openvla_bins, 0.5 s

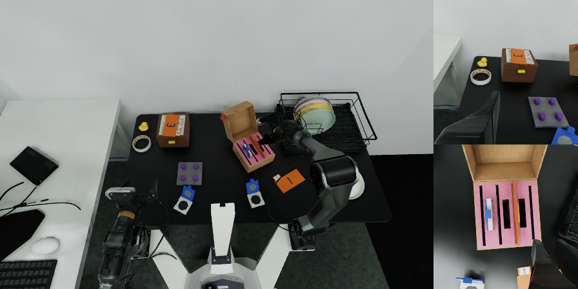R 223 -22 1039, -11 15 98, 92 -37 16, 15. L -273 140 880, 8 -65 76, 99 0 -12, 100. Camera 1078, -1 -51 -86

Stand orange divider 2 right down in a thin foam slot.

116 132 159 112 126 119 36 128 128 128 128 128 128 255
